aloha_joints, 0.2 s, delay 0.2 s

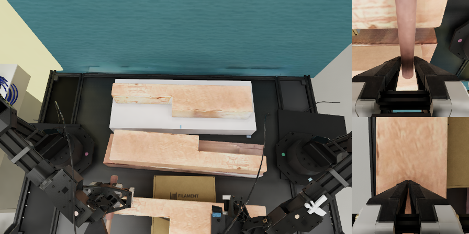R joints 45 2 18 -25 51 55, -227 -87 158, 1 50 -87, 100 -4 -1, 0. L joints -41 -7 23 15 88 50, -134 222 183, 34 1 -94, 4 100 3, 18. Camera -182 29 915, 35 1 -94, 2 -100 0
[-0.719, -0.124, 0.403, 0.256, 1.537, 0.867, 0.31, 0.793, 0.033, 0.306, -0.433, 0.894, 0.961, 0.00]

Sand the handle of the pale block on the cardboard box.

[-0.579, 0.123, 0.106, 0.317, 1.554, 0.992, 0.00, 0.794, 0.046, 0.323, -0.422, 0.902, 0.964, 0.00]
